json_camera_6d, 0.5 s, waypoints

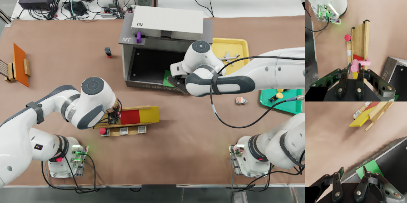R 155 -78 965, -8 37 92, -78 -60 18, 66. L -179 67 867, 2 35 94, -8 -93 35, 26. Camera 1042, -1 -35 -94
{"right": {"position": [0.155, -0.078, 0.965], "rotation": [-0.625, 0.703, -0.338, -0.777, -0.604, 0.179], "gripper": 0.066}, "left": {"position": [-0.179, 0.067, 0.867], "rotation": [-0.996, 0.087, -0.010, -0.085, -0.932, 0.351], "gripper": 0.026}}

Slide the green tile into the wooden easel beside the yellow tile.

{"right": {"position": [0.145, -0.141, 0.967], "rotation": [-0.433, 0.898, -0.076, -0.901, -0.428, 0.068], "gripper": 0.066}, "left": {"position": [-0.177, 0.071, 0.876], "rotation": [-0.996, 0.087, -0.018, -0.088, -0.935, 0.345], "gripper": 0.000}}
